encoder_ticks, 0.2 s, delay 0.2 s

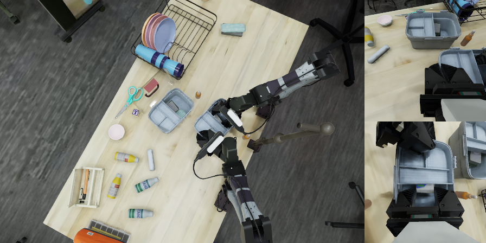R joints 47 61 22 -10 -2 -31, 196 -30 51, 43 51 -75, 90 -29 32, 51. L joints -53 51 14 1 -29 -19, 242 81 92, 82 -27 -51, -31 -95 -1, 4. Camera 239 257 1244, 9 -16 -98, -90 -45 -1
2581,2737,2294,1937,2027,1693,51,1450,2628,2208,2062,1718,1834,4

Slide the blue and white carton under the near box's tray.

2581,2750,2289,1968,2047,1701,67,1450,2627,2208,2062,1718,1836,0
